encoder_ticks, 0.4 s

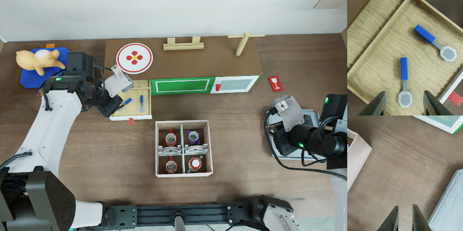R joints -16 59 62 -69 -20 -38, 229 -255 230, 46 22 -86, 44 -90 0, 9. L joints 0 95 75 -53 19 49, 363 199 156, 28 -32 -90, -77 -64 -1, 33. Camera 68 28 791, 35 -1 -94, -3 -100 0
1861,2717,2753,1264,1821,1610,9,2046,3126,2899,1446,2269,2602,33

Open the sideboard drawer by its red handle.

1861,2717,2753,1264,1821,1610,9,2032,3146,2870,1496,2261,2570,34
